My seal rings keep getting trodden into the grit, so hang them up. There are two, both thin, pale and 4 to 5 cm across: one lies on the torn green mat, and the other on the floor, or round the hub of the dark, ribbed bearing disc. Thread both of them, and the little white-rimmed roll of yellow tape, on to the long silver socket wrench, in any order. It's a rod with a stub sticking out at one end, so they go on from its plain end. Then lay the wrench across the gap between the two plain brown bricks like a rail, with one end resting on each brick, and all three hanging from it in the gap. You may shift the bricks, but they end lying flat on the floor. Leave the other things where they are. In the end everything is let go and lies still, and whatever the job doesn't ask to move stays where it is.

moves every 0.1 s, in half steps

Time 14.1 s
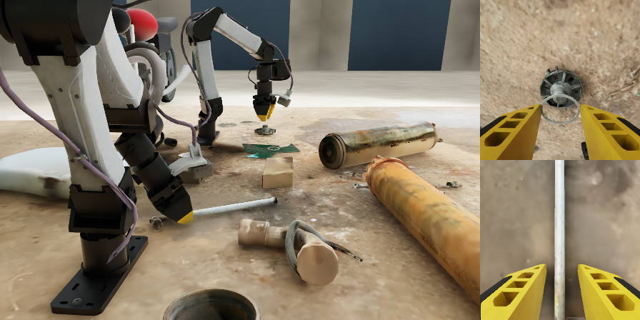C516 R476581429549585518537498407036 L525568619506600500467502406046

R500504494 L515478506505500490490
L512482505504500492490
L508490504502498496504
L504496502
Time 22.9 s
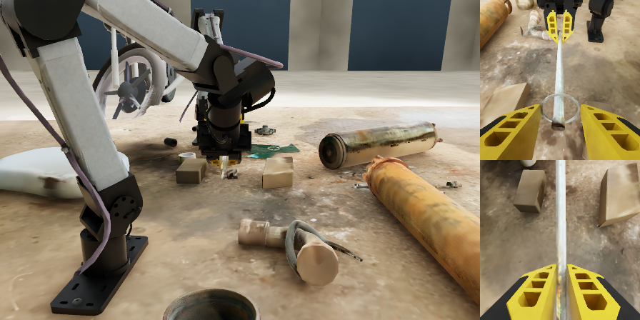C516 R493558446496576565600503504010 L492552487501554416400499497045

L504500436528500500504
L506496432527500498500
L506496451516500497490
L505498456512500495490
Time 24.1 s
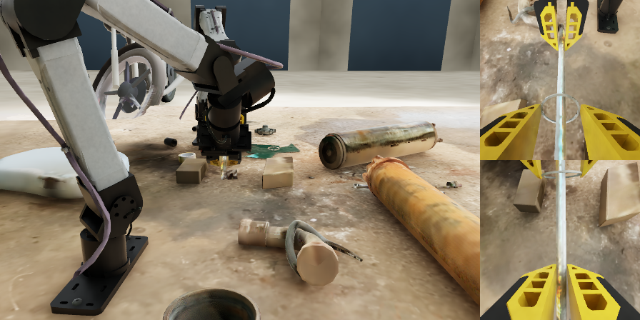C516 R493558446496576565600503504010 L493553471502570429400499496045

L499506477502502499490
L499504480
L497504487
L495504491
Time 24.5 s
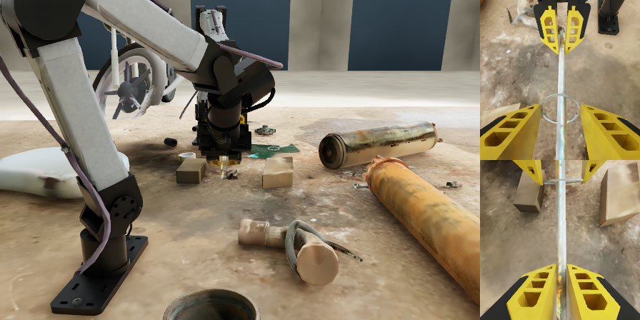C516 R493558446496576565600503504010 L493553469502570429400499496046

L496504493
L496504493
L499504493
L499504496
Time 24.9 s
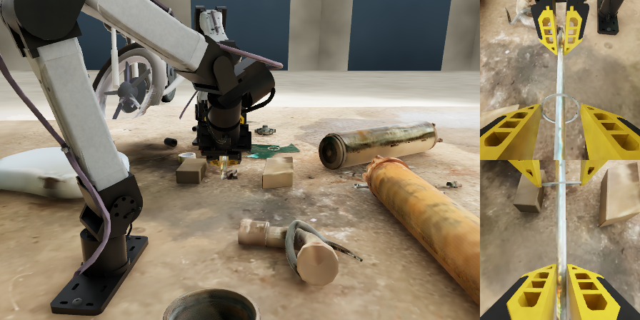C516 R493558446496576565600503504010 L493553468501571429400499497046

hold
hold
hold
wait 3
L500494500500500500514
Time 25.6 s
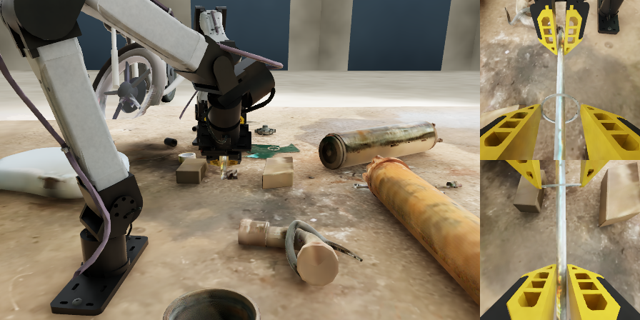C516 R493558446496576565600503504010 L493553468502571430400499497047

L500486500500500500507
L502472506
L503460510
L517442538504496499500
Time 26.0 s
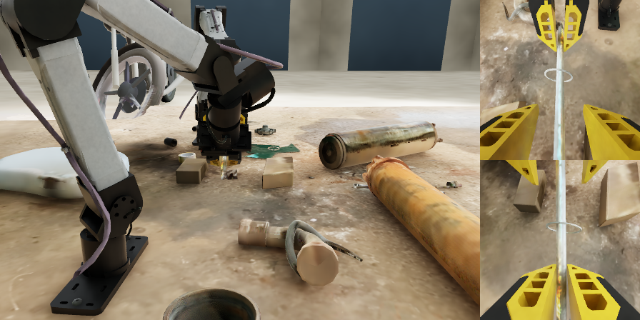C516 R493558446496576565600503504010 L492553469501573432400499497052

L527420561507494499500
L536414574504492499500
L549416574499490496500
L547438578503490497500
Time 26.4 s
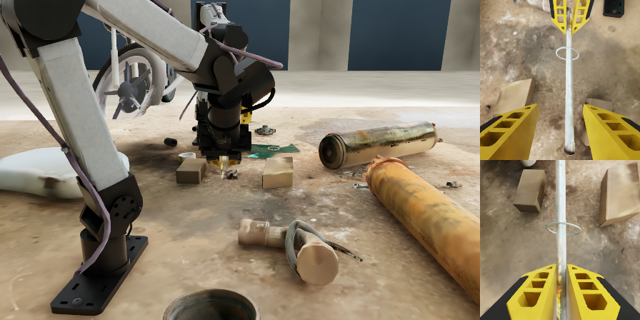C516 R493558446496576565600503504010 L496546482503581441400499494052

L533462558503494497500
L533478561504494499500
L532488572510494499500
L539492590514492501500
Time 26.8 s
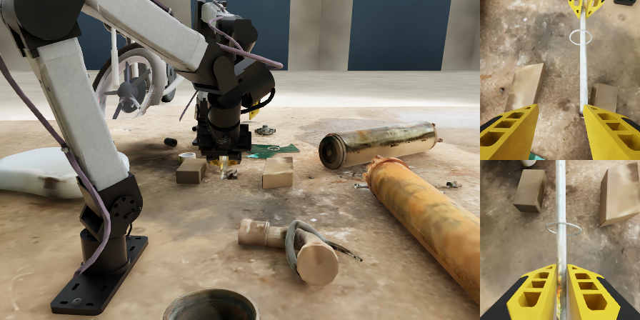C516 R493558446496576565600503504010 L502543491505585447400499490052

L528494573508494501500
L525506573510494502500
L524516584514494504500
L530522598517492504500
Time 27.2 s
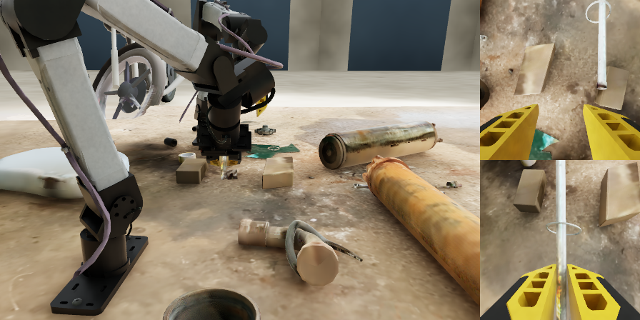C516 R493558446496576565600503504010 L507544502506589454401500486052

L522512573511494504500
L519512573511496504500
L520518580514496504500
L526524593517494504500
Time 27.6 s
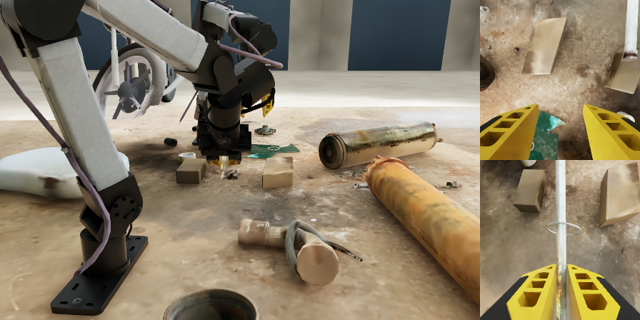C516 R493558446496576565600503504010 L512547513506592462402500483052

L517518572511496504500
L517520572511496504500
L519524581514494504500
L525530594518492506500
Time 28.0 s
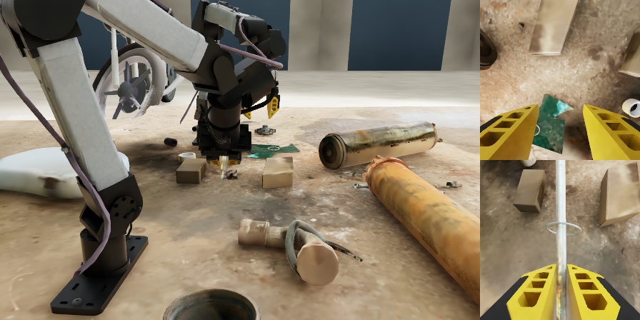C516 R493558446496576565600503504010 L516550524505595470402499479052

L515524574513496502500
L517526572513496502500
L516530581514496504500
L522536594518492506500
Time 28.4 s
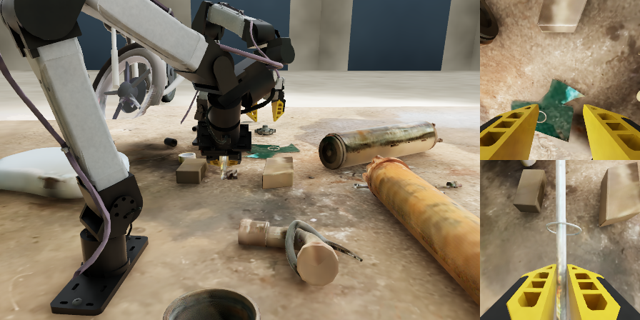C516 R493558446496576564600503504010 L521554534504597478403499476052

L513528575514496504500
L512530573514496504500
L513536578517496504500
L515544586519494507500
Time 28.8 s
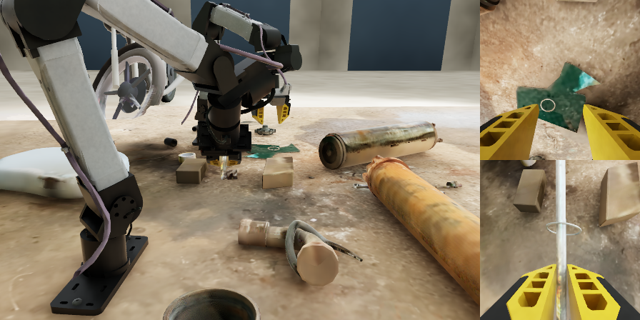C516 R493558446496576564600503504010 L525558544504599485404500473052

L509540573516496507500
L503544563515496508500
L498546554514498507500
L497548552512496508500
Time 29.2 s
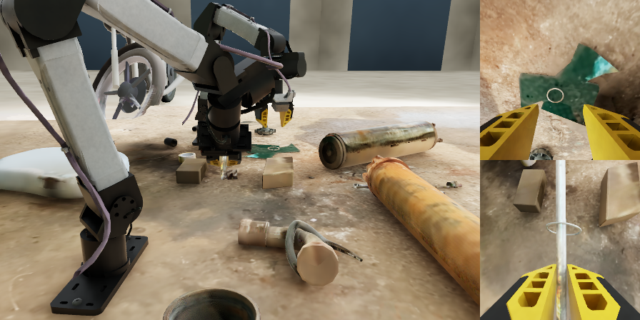C516 R493558446496576564600503504010 L528561551503600491404500471052

L496542545511496507500
L497538539508496506500
L494534534507498505500
L495530531505496506500
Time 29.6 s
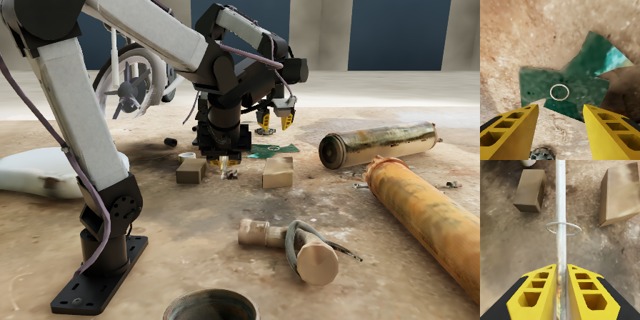C516 R493558446496576564600503504010 L529565555502600495404500471052

L493530529505496506500
L493530529505496506500
L492530531505496506500
L491526526505496506500
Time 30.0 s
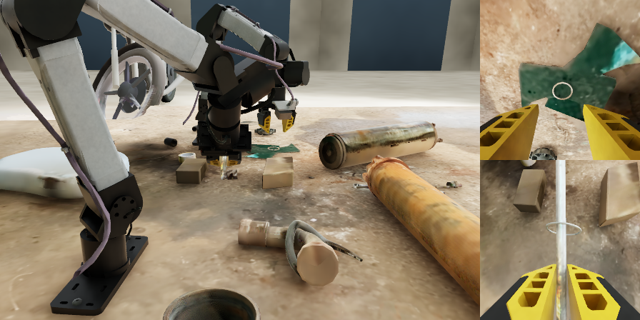C516 R493558446496576564600503504010 L530567557502600496404500470052

L488522523505496506500
L487520519504496505500
L489518517504496505500
L487518516502496506500
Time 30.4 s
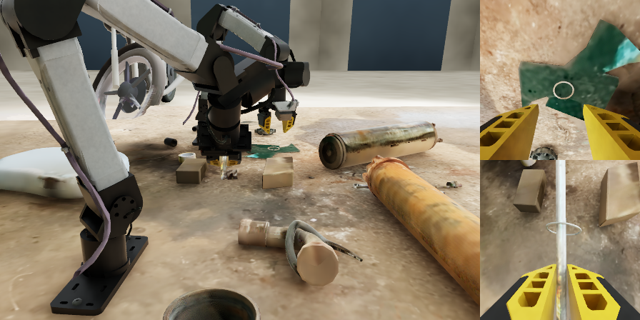C516 R493558446496576564600503504010 L530567558501600497404500470052

L487518516501496504500
L490514513
L494506508
hold
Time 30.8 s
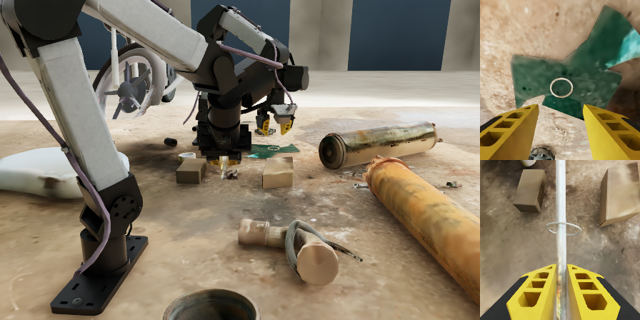C516 R493558446496576564600503504010 L529570560499600498405499469052

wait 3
L499496498
L500514494
L501530492
L498532494
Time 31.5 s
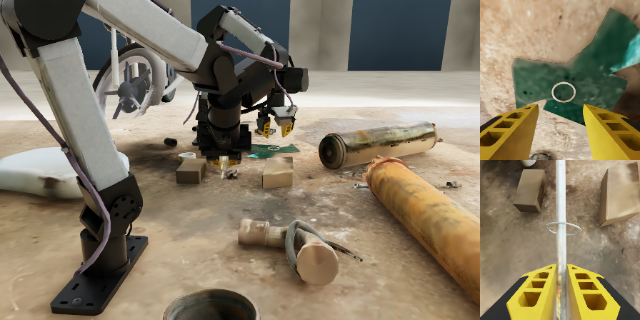C516 R493558446496576564600503504010 L530572560502600497405501469052

L493534498503502503500
L493536498502502506500
L490536498504502507500
L490532498504502507500
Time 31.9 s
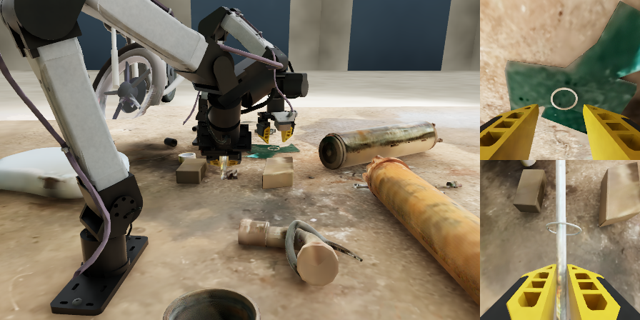C516 R493558446496576564600503504010 L530576559502600497405501469052

L492530499504502505500
L493526498
L490526498504502505500
L493526498
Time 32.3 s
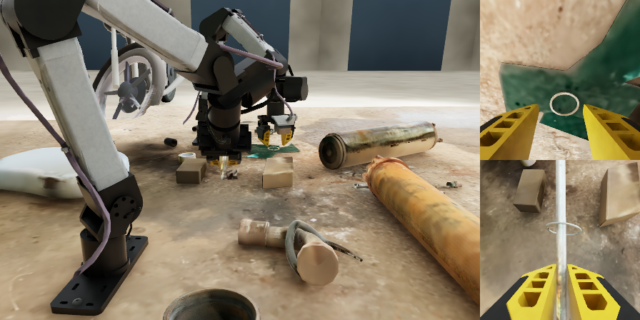C516 R493558446496576564600503504010 L530579559502600496405501469052

L492522499502502506500
L492518499502502506500
L492514499
L493512498
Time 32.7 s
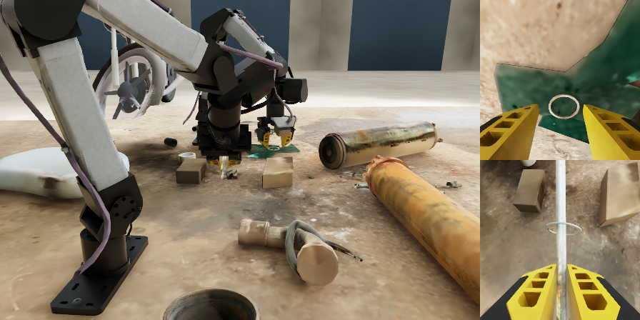C516 R493558446496576564600503504010 L530580560502600496405500469052

L493512498
L493512498
L495508497
L497504497
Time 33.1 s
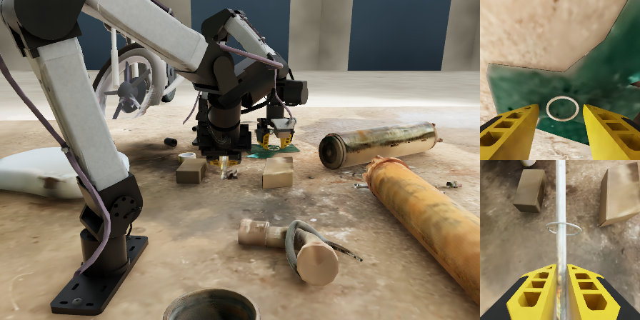C516 R493558446496576564600503504010 L529581560500600497405499469052

hold
hold
hold
hold
L499500498500502500478
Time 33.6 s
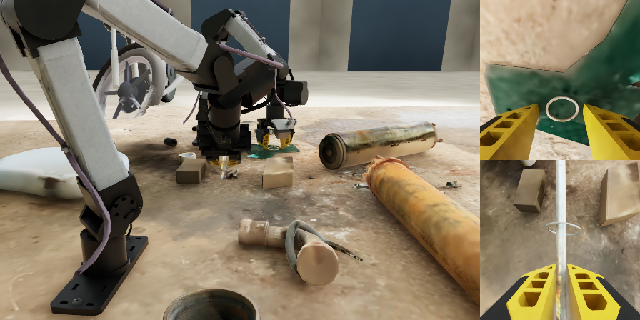C516 R493558446496576564600503504010 L529581560500600497405499469047

L500500497500502500478
L499500498500504500489
L499500498500504500493
L499498498500502500493
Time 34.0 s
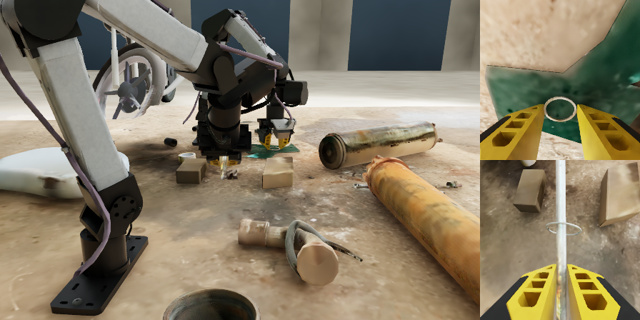C516 R493558446496576564600503504010 L529581560500600498404499471037

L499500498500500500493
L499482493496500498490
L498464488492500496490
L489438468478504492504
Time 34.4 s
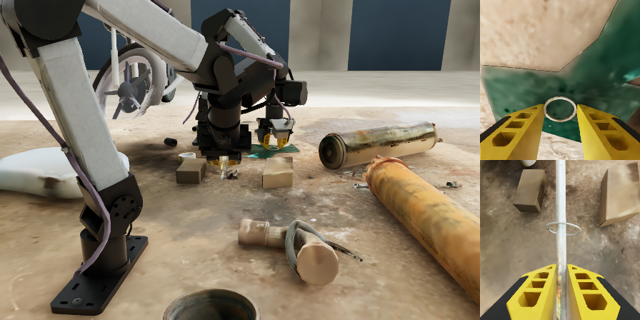C516 R493558446496576564600503504010 L528581559499600498404498471037

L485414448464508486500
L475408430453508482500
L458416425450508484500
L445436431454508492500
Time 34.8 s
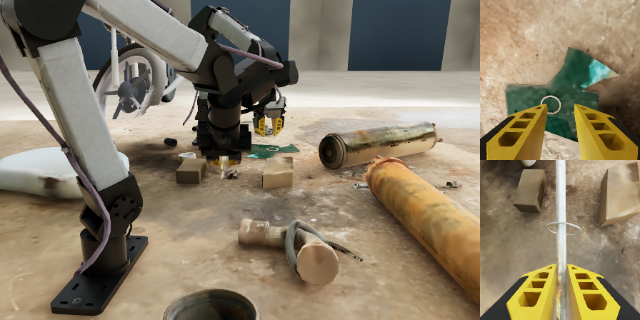C516 R493558446496576564600503504010 L524568550506597478402501478031

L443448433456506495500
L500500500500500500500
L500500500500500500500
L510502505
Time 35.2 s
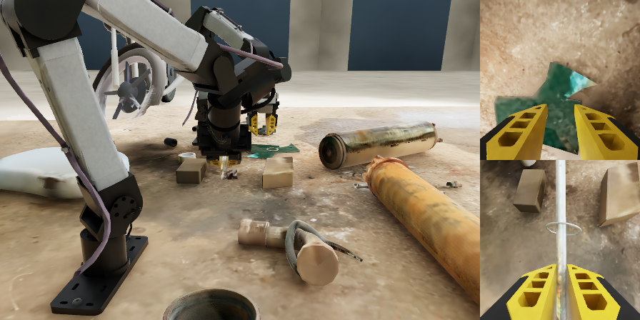C516 R493558446496576564600503504010 L518566544504595468402498483031

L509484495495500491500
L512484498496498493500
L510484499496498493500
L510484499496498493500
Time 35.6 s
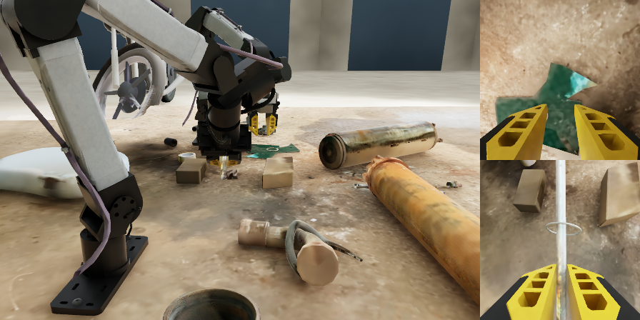C516 R493558446496576564600503504010 L519566544504595468402499483031

L523484518506488495520
L535488536519478497520
L533488530517480499510
L543494532520476499500
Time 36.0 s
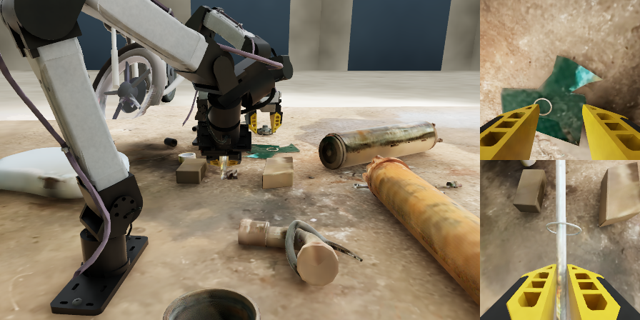C516 R493558446496576564600503504010 L520565547506596473402500479050

L540498535523474502500
L541500539524472503500
L536498527516478500500
L533500524514480498500
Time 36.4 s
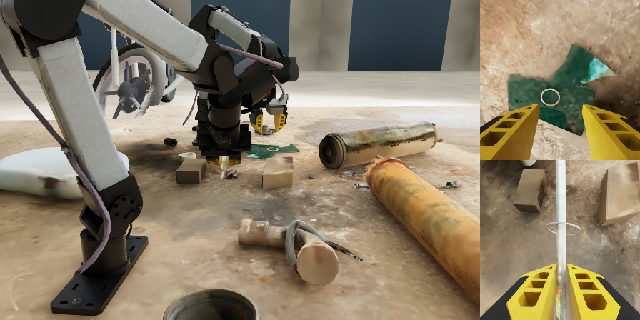C516 R493558446496576564600503504010 L524566551505598483405500469050

L527502522514482501500
L527504522514482501500
L527504522514482501500
L527504522514482501500
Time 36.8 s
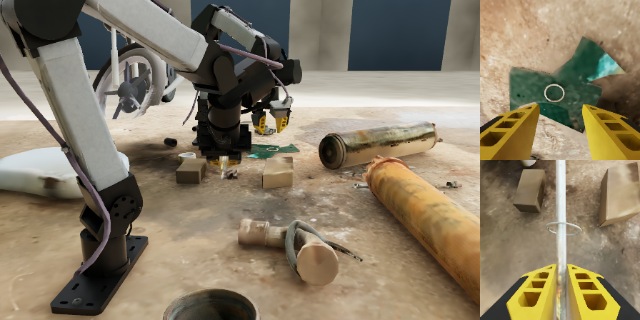C516 R493558446496576564600503504010 L526567554504599489407500464050

L527504522513482502500
L524504519511484501500
L520500514507488499500
L516498510506490498500
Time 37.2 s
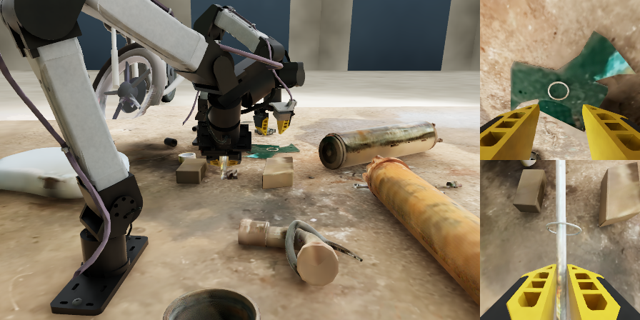C516 R493558446496576564600503504010 L527568555503600493408500460050

L515496508504492499500
L515496508504492499500
L515496508504494499500
L512498505503494497500
